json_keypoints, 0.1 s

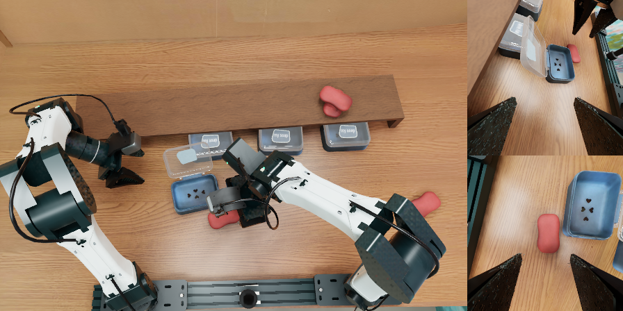R 194 24 74, -13 33 -93, 95 30 -3, 68. L 303 268 94, -12 -73 -67, -94 -14 32, 81. Camera 20 36 903, 35 -1 -94, -3 -100 -1
{"right": {"points": [210.0, -15.6, 185.8, 152.3, 10.6, 74.8, 235.9, 37.4, 72.4]}, "left": {"points": [317.5, 355.4, 174.7, 255.7, 261.0, 109.9, 350.2, 274.9, 77.9]}}

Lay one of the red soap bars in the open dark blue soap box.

{"right": {"points": [207.8, -10.2, 168.8, 149.8, 15.7, 57.8, 234.2, 42.5, 55.3]}, "left": {"points": [317.6, 355.4, 174.8, 255.9, 261.1, 109.9, 349.9, 274.8, 77.9]}}
